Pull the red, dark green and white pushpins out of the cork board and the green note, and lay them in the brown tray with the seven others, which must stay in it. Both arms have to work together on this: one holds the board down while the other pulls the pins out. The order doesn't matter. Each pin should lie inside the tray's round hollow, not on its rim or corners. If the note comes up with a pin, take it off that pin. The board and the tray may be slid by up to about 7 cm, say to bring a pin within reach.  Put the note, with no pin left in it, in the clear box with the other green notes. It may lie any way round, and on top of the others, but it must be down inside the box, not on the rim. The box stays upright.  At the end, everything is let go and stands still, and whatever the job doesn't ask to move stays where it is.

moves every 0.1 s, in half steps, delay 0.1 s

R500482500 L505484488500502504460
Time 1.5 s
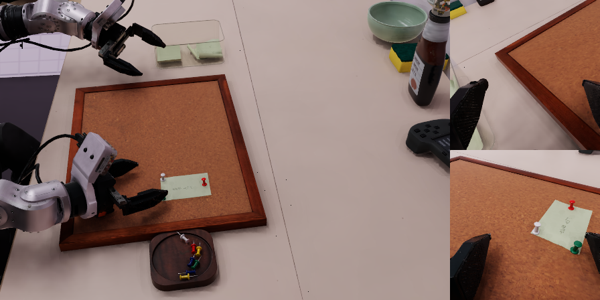C540 R470641398577521561563496422082e391621371 L465635474587529461455520413082e380619488

R500466500 L510470475500502506460
R500470496500504504460 L518474449501506512460
R502484494499510508460 L521488429499508516460
R503496492499510510460 L519500429500508520464
R503500490497514514471 L518512427500506522481
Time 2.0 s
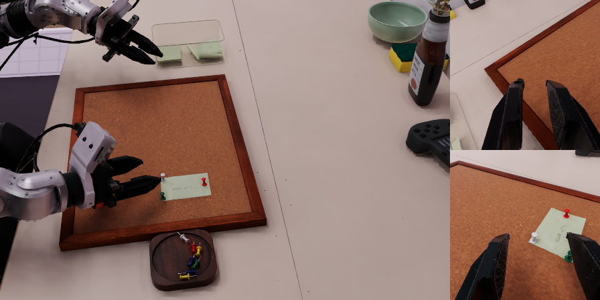C540 R470637397578524558560497420037e391620369 L470630464584536458450517415000e388619487

R503502486495518518483 L520518423500508522500
R503502486495518518494 L520520427500508520500
R503502486494518520500 L521526431502506520500
R503500486494520520500 L521530429502506522500
R503500488494518520500 L521528433502506520500
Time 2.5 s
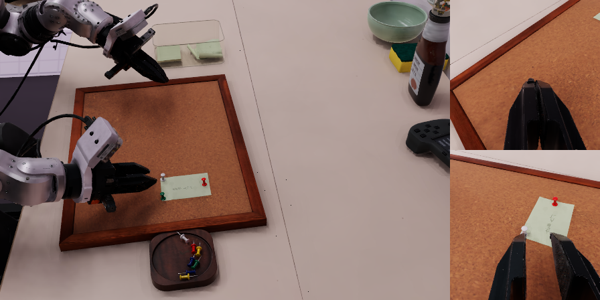C540 R471637395581537546549500413021e392620370 L475633447575546453444508418000e402620481

R501502486494518520500 L521530435504506520500
R501504486494518520500 L523528434504508520500
R501504488494518520500 L523526436505508518500
R501504486494520520500 L521528441505506516500
R499506486494520522500 L518528449505504514500
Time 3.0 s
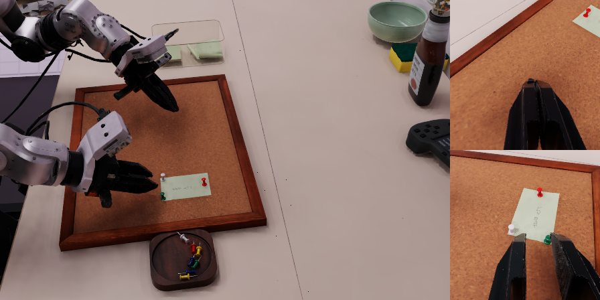C540 R471637393580550532537502407021e398621371 L479638432566556450439501421000e412618472

R499506488494518520500 L515524457503504512500
R497506490495514516500 L510524473504504506500
R497506492495510512500 L505524484
R498504494497506510500 L505518490
R500502496498504506500 L505510492
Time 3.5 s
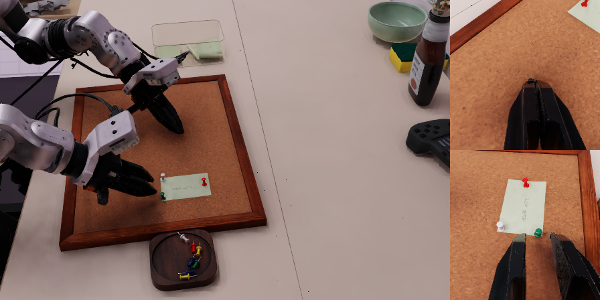C540 R471637391577559522527501404021e403621374 L480644427561561450437498422000e416616467

L502510494
L500510494
L500512494
L498516496
L496520498
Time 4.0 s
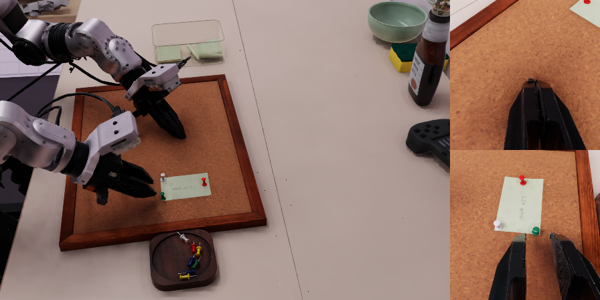C540 R471637390577561521526501403021e404621375 L481645427563559449437499422000e415617467

L494520500504500506500
L492518501504500506500
L490518503503500508500
L490518501504500506500
L490518503506500506500
L490518503505500508500
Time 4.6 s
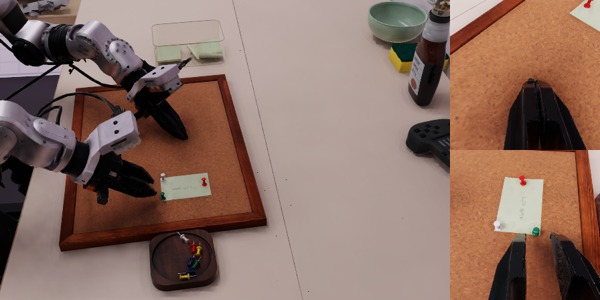C540 R471637390577561521526501403021e404621375 L482645426564557448437499422000e415617467

L490516503503500508500
L490516503504500506500
L492516503504500506500
L492516503504500506500
L492516503504500506500
L492514503504500506500
L492514503504500506500
L492514503504500506500
L492516503504500506500
L492516503504500506500
R508510503 L492516503504500506500
R516522503 L492514503504500506500
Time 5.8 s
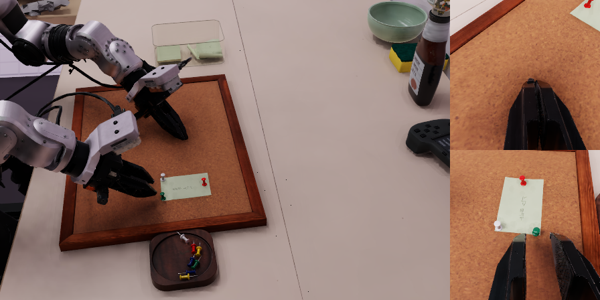C540 R471638391576561521526502403021e404621375 L482645426564557448437500422000e415617467

R522526504 L492514503504500506500
R522524502 L492514503504500506500
R518516499 L492516503504500506500
R512510499 L492516503504500506500
R508504499500500498480 L492514503504500506500
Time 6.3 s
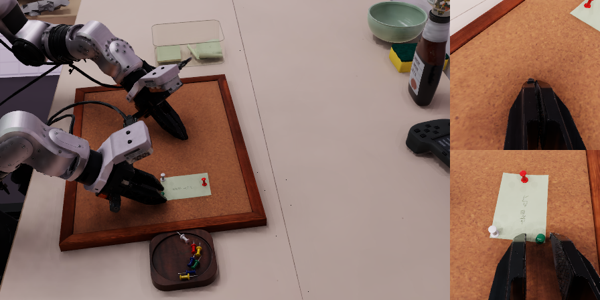C540 R475643392576561522526502403021e405621375 L482645426564558448437500422000e415617467

R504500498500500498480 L492514503504500506500
R502498500500500500492 L492514503504500506500
R502498500500500500495 L492516503504500506500
R502498500500500500495 L492516503504500506500
R502498500500500498495 L492516503504500506500
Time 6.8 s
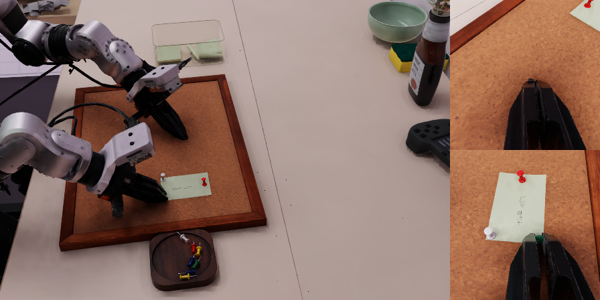C540 R475643391576561521525502403006e405621376 L482645426564558449437500422000e415617467

R504490504 L492514503504500506500
R506480506 L492514503504500506500
R506458502 L492514503504500506500
R506438494500500494495 L492516503504500506500
R515448465503504484495 L492516503504500506500
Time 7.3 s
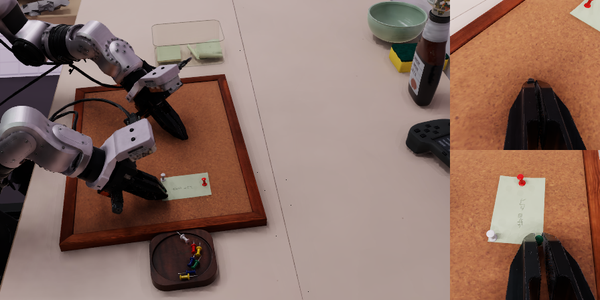C540 R476638392576561521525501403006e406620375 L482645426564558449437500422000e415617467

R517472435504510480495 L492516503504500506500
R518492427503512482495 L492514503504500506500
R522490425504512478495 L492514503504500506500
R522492421502512478495 L492514503504500506500
R520494421502512480495 L492516503504500506500
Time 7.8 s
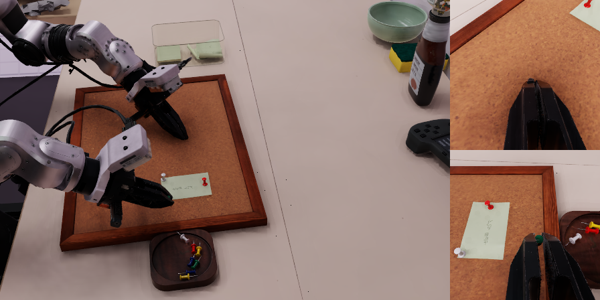C540 R480636378585550518519502402006e404619371 L482645426564558449437500422000e415617467

R517492439501510484495 L492516503504500506500
R512498449499508486495 L492516503504500506500
R509502455499508488495 L492514503504500506500
R507504456499508490495 L492514503504500506500
R505502462499506492495 L492514503504500506500
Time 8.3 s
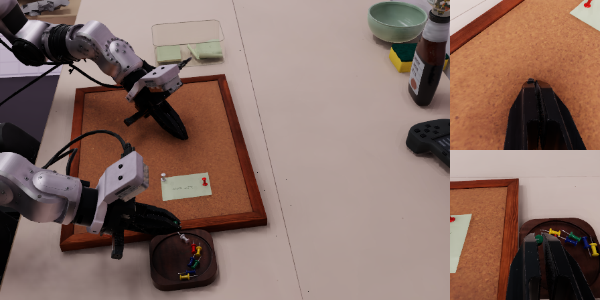C540 R483636369590540514514503401006e401619369 L482645426564558449437500422000e415617467

R502502472498504496495 L492516503504500506500
R501504482 L492516503504500506500
R499508486 L492514503504500506500
R499512488 L492514503504500506500
R499516492 L492514503504500506500
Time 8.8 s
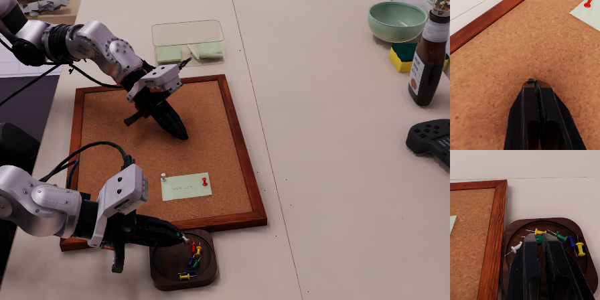C540 R484638366591538513513503401006e401619369 L482645426564558449437500422000e415617467

R498516494 L492516503504500506500
R498508494 L492516503504500506500
R498504494 L492516503504500506500
R496502494 L492514503504500506500
R496500494 L492514503504500506500
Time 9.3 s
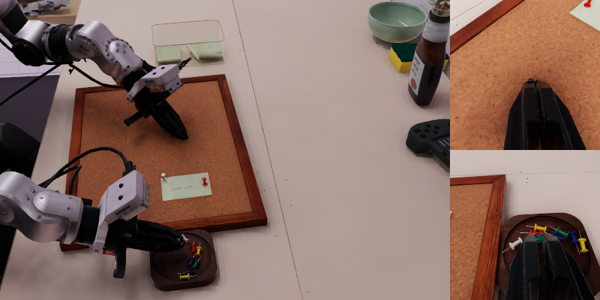C540 R484640366591538513513503401006e401619369 L482645426564558449437500422000e415617467

R498500494 L492514503504500506500
R498498494 L492516503504500506500
R498498494 L492516503504500506500
R498498496 L492514503504500506500
R500498496 L492514503504500506500
L492516503504500506500
L492516503504500506500
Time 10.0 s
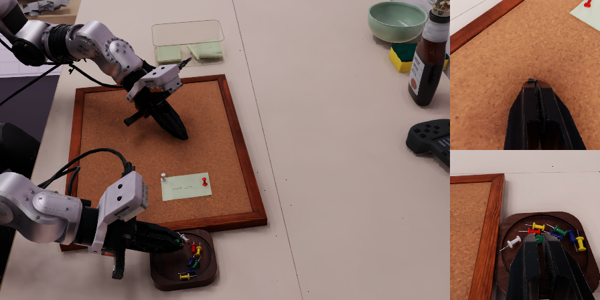C540 R483640365591539512512502401006e401619369 L482645426564558449437500422000e415617467

L492514503504500506500
L492514503502500506500
L492514503504500506500
R500500500500502498515 L492516503504500506500
R500500500500500498515 L492516503504500506500
R500498500500500498511 L492514503504500506500
L492514503504500506500
L492514503504500506500
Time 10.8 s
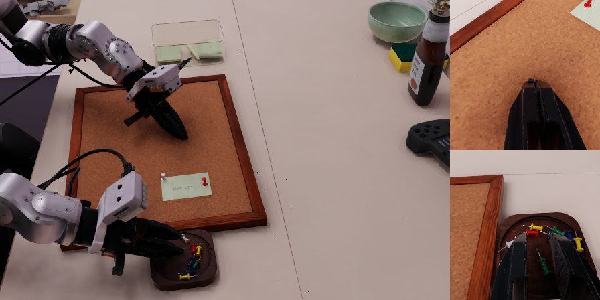C540 R484640365592538512512502401019e400619369 L482645426564558449437500422000e415617467

L492516503504500506500
L492516503504500506500
R497486510500498502500 L492516503504500506500
R494472520500498504500 L492514503504500506500
R485478545499496510500 L492514503502502506500
R477490568499492514500 L492514503502500506500
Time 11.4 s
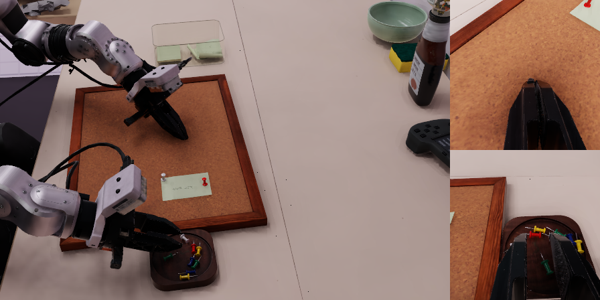C540 R483637368591540512513501401020e400619370 L482645426564558449437500422000e415617467

R476500572499492514500 L490514499502502506500
R474506576499490516500 L492514501504500506500
R472508578499490518500 L492514503504500506500
R474506580497490516500 L492514503504500506500
R474506576497490516500 L492514503504500506500
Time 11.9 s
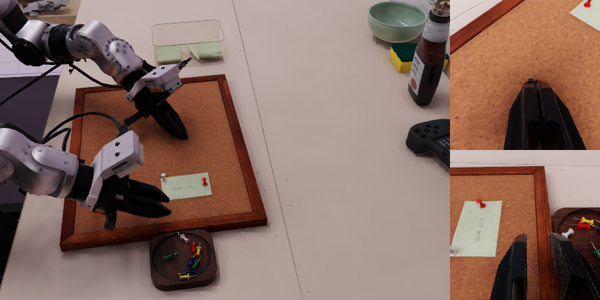C540 R477636383585550516518501402020e401621373 L482645426563558449437500422000e415617467

R477506568499490514500 L492516503504500506500
R479506559499492512500 L492516503504500506500
R482506551499492510500 L492516503504500506500
R487506543499494510500 L492514503504500506500
R489504535499494508500 L492514503504500506500
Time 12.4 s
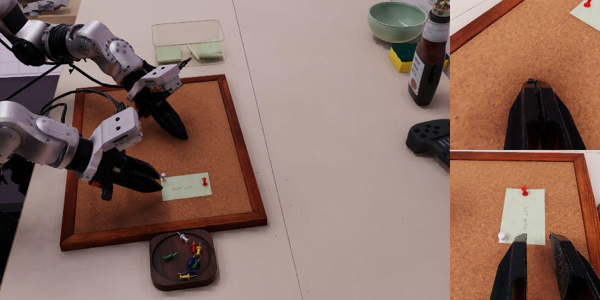C540 R473637394580557519522501402020e404622378 L482645426563558449437500422000e415617467

R490504531500494506500 L492514503504500506500
R490504527500494506500 L492516503504500506500
R492502529500494504500 L492516503504500506500
R492502527500494504500 L492514503504500506500
R492502527500494504500 L492514503504500506500
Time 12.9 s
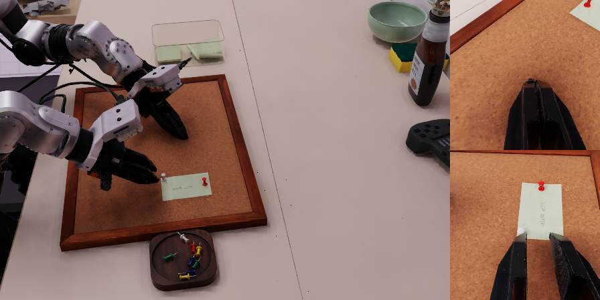C540 R471637398578560520524501403020e405623381 L482645426563558449437500422000e415617467

R494502524 L492514503504500506500
R497500518 L492516503504500506500
R499500512 L492516503504500506500
R499500510 L492516503504500506500
R499500510 L492514503504500506500
